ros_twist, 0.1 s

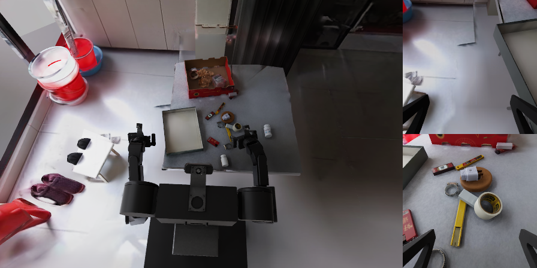R 470 -221 76, 77 34 -53, 39 -92 -2, 99. L 437 321 87, 79 0 -62, 0 -100 0, 99. Camera -160 -11 1255, 47 1 -88, 4 -100 1

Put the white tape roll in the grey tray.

right_twist: {linear: {x: 0.049, y: 0.006, z: 0.007}, angular: {x: -0.13, y: 0.22, z: 0.60}}
right_gripper: {position: 0.099}
left_twist: {linear: {x: -0.011, y: 0.138, z: 0.025}, angular: {x: 0.00, y: 0.00, z: 0.00}}
left_gripper: {position: 0.099}
